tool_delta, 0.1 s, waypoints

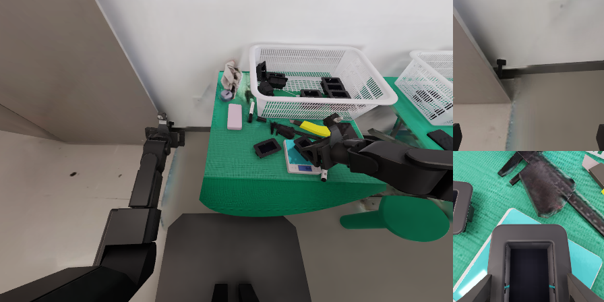R 270 404 242, -33 74 59, 88 1 48, 49. L -250 509 388, -10 54 84, 99 17 1, 99. Base. Camera 460, 0 87 50, 100 0 0

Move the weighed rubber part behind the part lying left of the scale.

R511501487499501500497 L500500500500500500499 B500500500
